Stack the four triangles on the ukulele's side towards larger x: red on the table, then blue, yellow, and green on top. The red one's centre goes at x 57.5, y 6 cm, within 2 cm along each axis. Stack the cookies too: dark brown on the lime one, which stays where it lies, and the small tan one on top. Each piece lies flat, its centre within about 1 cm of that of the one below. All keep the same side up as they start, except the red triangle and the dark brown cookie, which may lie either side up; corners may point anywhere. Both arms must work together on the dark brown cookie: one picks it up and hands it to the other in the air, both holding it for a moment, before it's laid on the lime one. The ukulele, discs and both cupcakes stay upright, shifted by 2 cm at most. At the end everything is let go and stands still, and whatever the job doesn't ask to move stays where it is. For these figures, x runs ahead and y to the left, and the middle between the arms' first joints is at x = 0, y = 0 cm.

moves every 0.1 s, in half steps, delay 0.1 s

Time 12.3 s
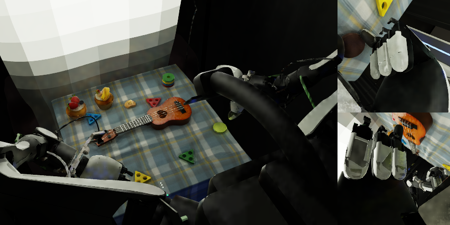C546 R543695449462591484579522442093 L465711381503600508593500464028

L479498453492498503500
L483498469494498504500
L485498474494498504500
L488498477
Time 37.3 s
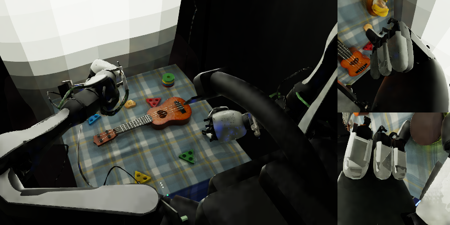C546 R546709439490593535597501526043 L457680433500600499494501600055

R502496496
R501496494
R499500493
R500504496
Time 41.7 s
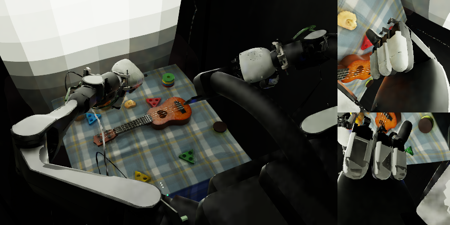C546 R568676454500600500600500499054 L468698459501600506552494585055

L514518524497510503500
L513514519497510501500
L511512514497508501500
L507512514497506501500
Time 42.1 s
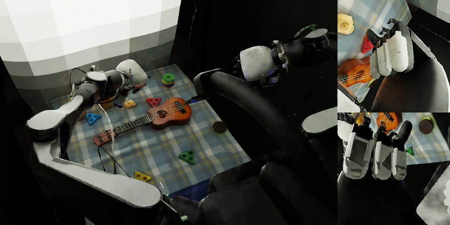C546 R568676454500600501600500499054 L470702463501600503557498582055

L505512513497506501500
L508512512496506500500
L507508510
L506504505
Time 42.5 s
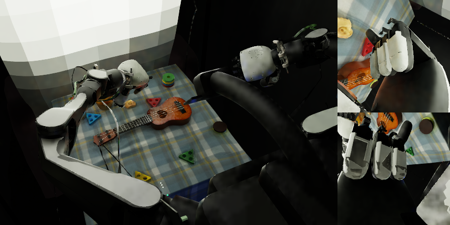C546 R568676454500600501600500499054 L470704465500600500560500580055

L504502502
hold
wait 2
L499510497499502502500
L498522495
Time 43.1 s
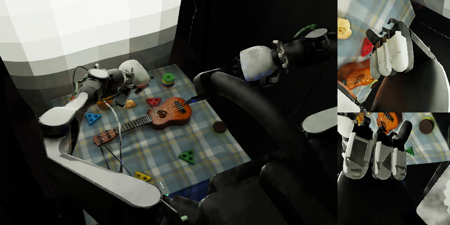C546 R568676454500600501600500499055 L471704465500600500561500579055

L500518496
L500520496
L500518500
L500518500
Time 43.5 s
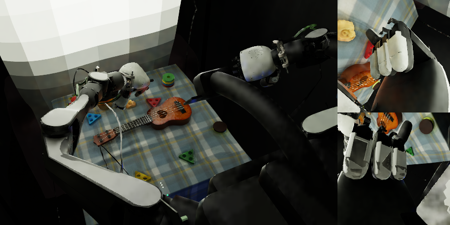C546 R568676454500600501600500499055 L471707465499600500561500579055

L499518497
L501518498
L500516500
L500516500
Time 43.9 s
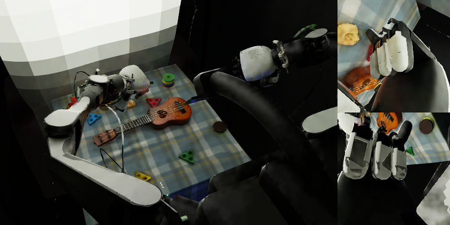C546 R568676454500600501600500499055 L470710465499600500561500579055

L501512498
L502510496
L504510495
L504510495
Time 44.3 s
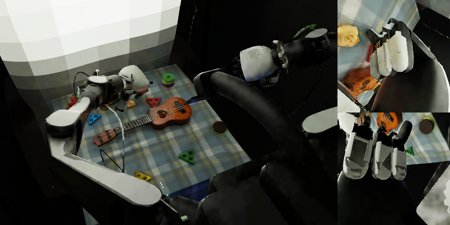C546 R568676454500600501600500499055 L470710465501600500561499579055

L502510496
L502510496
L502510496
L504510495
L504510495
L503510497
L502510496
L502510495
L504510495
L502510496
L502510496499500502495
L502510496499500502495
L502510496499500502495
L502510496499500502495
L502510495499502502495
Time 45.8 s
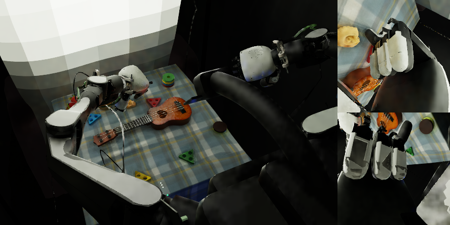C546 R568676454500600501600500499055 L470710466500600501561499580050

L504510495499502502495
L504510495497502501495
L504508495497500501495
L506508496499500502495
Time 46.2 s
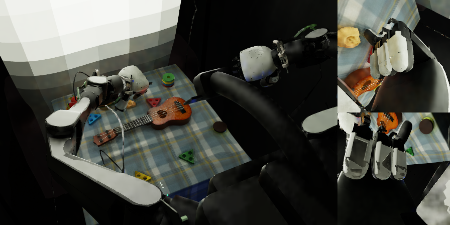C546 R568676454500600501600500499055 L470710465499600501561500579044

L508508497500502500495
L506508496498502499495
L504508495497502501495
L506506496500502500495
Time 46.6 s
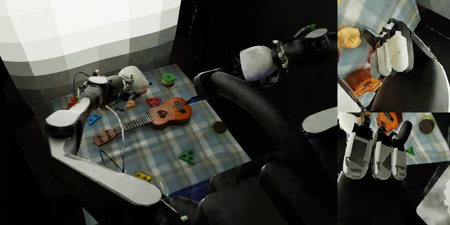C546 R568676454500600501600500499055 L469710465499600501561500579039

L508506497500502500495
L503508497498500499495
L505506498498500499495
L505506498500500500495
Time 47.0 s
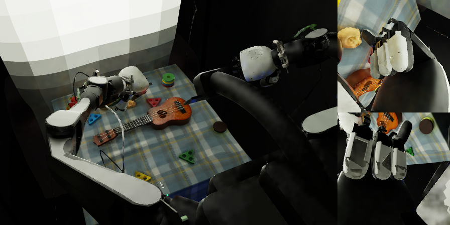C546 R568676454500600501600500499055 L469710465499600501561500579033

L506506496500502500495
L503506497498502499495
L503506497497500501495
L505504498498500499495
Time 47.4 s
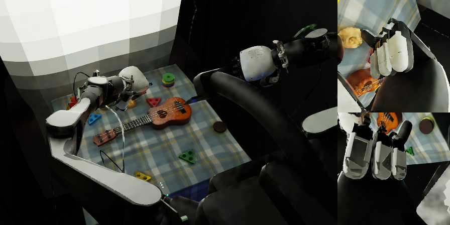C546 R568676454500600501600500499055 L470710465499600501561500579029

L506506496500502500495
L503506497500502500495
L504508495497500501495
L504508495497500501495
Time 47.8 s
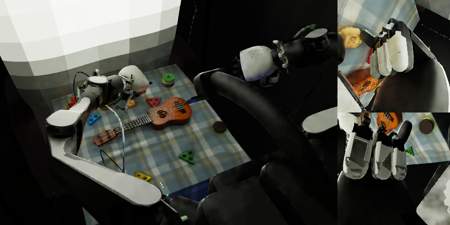C546 R568676454500600501600500499055 L470710466499600501561500580024

L504508495499502502495
L504508495500502500495
L505510494498502499495
L506510492497502501495
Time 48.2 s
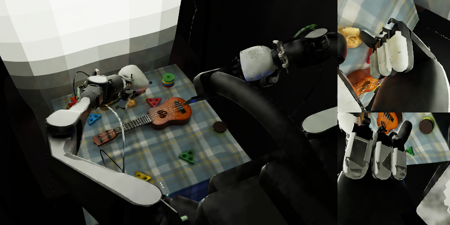C546 R568676454500600501600500499055 L469710466499600502561499580020

L503512493497502501495
L505512494497502501495
L506512492496500500495
L506512492496502500495
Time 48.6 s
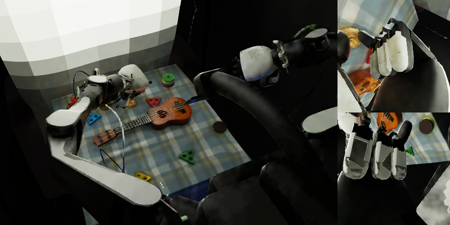C546 R568676454500600501600500499055 L469709466499600502560499580012

L506512492498502499495
L508512492498502499495
L506512492
L508510492
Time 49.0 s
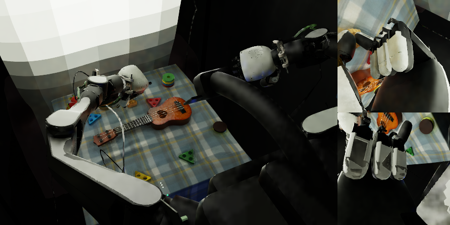C546 R568676454500600501600500499055 L469710466499600501560500580000

L507508494
L507508494
L505510494
L505510494
L505508494
L507508494
L507508494
L507508494
L505510494
L505510494
L505508494
L505508494
L507508494
L505508494
L505508494
L503494497
L500478500
L499470502500502500539
L497464503502500501539
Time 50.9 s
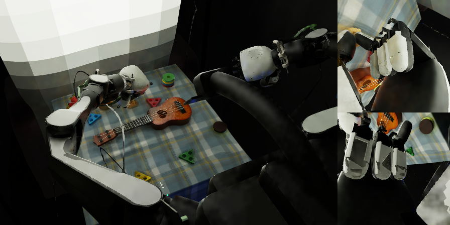C546 R568676454500600501600500499055 L470709465499600499561502579002

L495468506494500508532
L496478509486502516519
L503480517487502520512
L516482518485504519508
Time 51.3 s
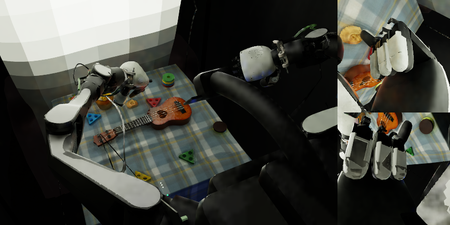C546 R568676454500600501600500499055 L468706465490599492561513578030

L521482518485506519506
L521484518483506519505
L516496514491504511500
L516508509
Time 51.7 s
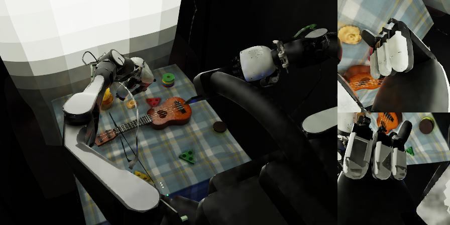C546 R568676454500600501600500499055 L469704467477595481560530574033

L509514504
L499512502
L496512500
L495512502
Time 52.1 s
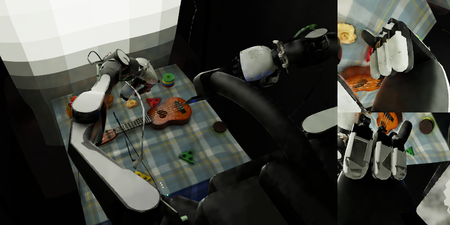C546 R568676454500600501600500499055 L472705468476595480561530573033

L495512502
L497510501
L499506502
hold
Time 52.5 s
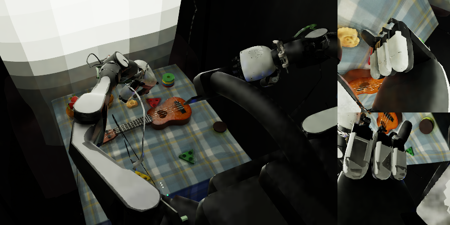C546 R568676454500600501600500499055 L471708468476595480560531574033

hold
hold
hold
hold
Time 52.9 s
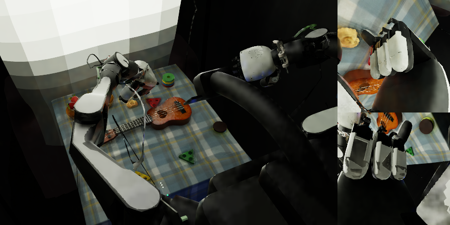C546 R568676454500600501600500499055 L471708468476595480560531574033

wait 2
L496500500
L490500498
L490500489
L490500483498500499500
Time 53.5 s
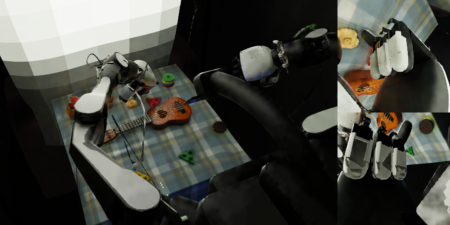C546 R568676454500600501600500499055 L471708468476595481561530574033

L485500474
L482500468496500498500
L481500465
L481500470496500498500
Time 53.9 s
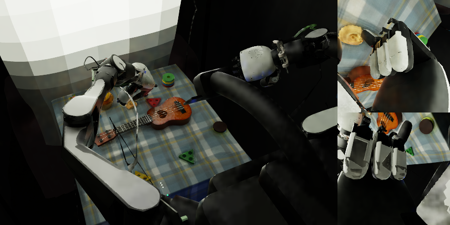C546 R568676454500600501600500499055 L470708464477595480561530573033

L485500476
L489500484
L491500485
L491500485
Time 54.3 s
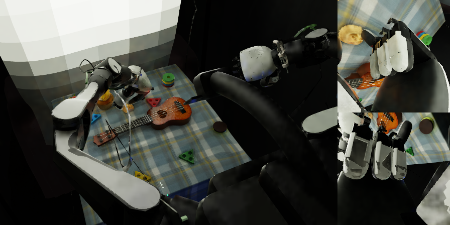C546 R568676454500600501600500499055 L468708460478595479562531573033

L492502483
L490502483498500499500
L491502485
L493500490
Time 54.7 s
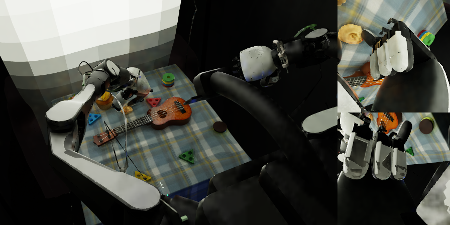C546 R568676454500600501600500499055 L467708458478595479562531573033

L496500494
hold
hold
hold
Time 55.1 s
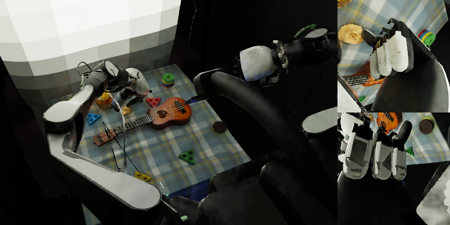C546 R568676454500600501600500499055 L466708457478595478562531572033

hold
L496500505
L493500510
L487500499499502502500
L485500485501506503500
L486500472501510503500
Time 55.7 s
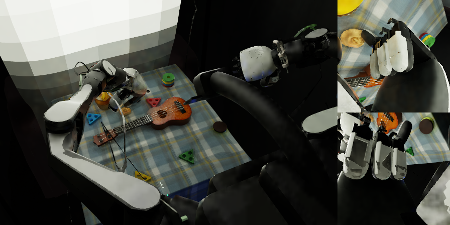C546 R568676454500600501600500499055 L464708457477595478562531572033

L482500468499510502500
L478500471498508504500
L484500482
L489498486501504503500
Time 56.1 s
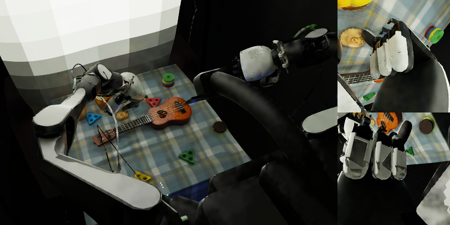C546 R568676454500600501600500499055 L462708452475595479565532568033

L490500487501506503500
L491500485502506501500
L489500484499504502500
L488500484499504502500
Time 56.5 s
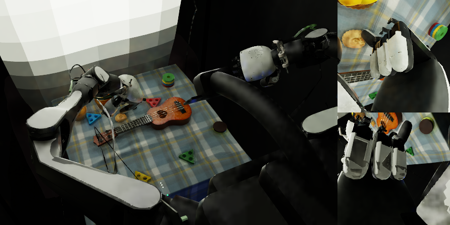C546 R568676454500600501600500499055 L461708450473594481567532566033

L490498487
L494500493
L497500497
hold
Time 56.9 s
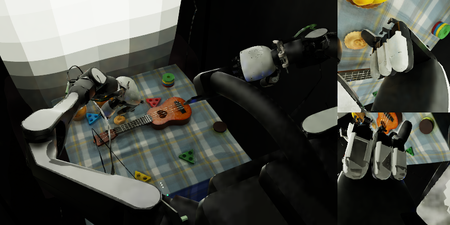C546 R568676454500600501600500499055 L459707448472594481568533565033

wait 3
L513500501
L523500503
L527500492
L526500481
